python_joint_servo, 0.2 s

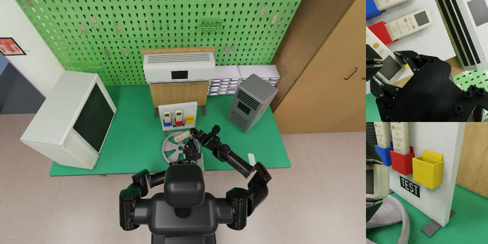R joints -36 -43 59 -98 -138 -1 -25, 559 -68 170, 63 60 -50, -30 -40 -87, 46. L joints -30 12 -80 -78 18 4 69, 513 -52 160, 99 -4 13, 1 -92 -40, 0. Camera -94 -1 1394, 52 0 -86, 0 -100 0
right.servo_j([-0.623, -0.758, 1.022, -1.713, -2.414, -0.011, -0.430])
right.gripper.move(0.046)
left.servo_j([-0.531, 0.211, -1.391, -1.361, 0.314, 0.077, 1.201])
left.gripper.move(0.000)

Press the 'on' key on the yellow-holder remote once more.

right.gripper.move(0.004)
left.servo_j([-0.529, 0.211, -1.394, -1.365, 0.312, 0.076, 1.204])
